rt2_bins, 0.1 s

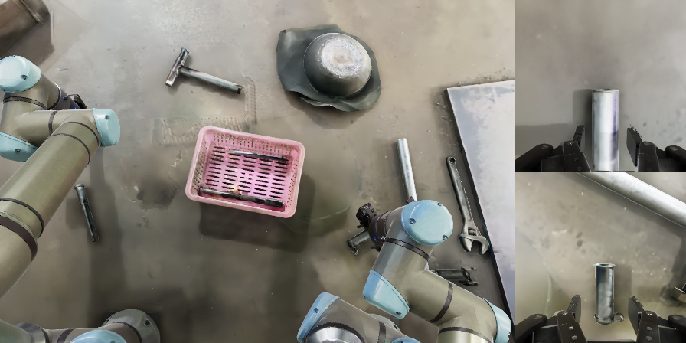R 265 -284 72, 0 0 -100, -86 -50 0, 54. L 536 463 28, 0 0 -100, 99 11 0, 49. Camera 196 -7 973, 24 0 -97, 2 -100 0

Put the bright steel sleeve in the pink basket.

0 128 128 128 128 128 128 100 128 128 127 128 128 128 114
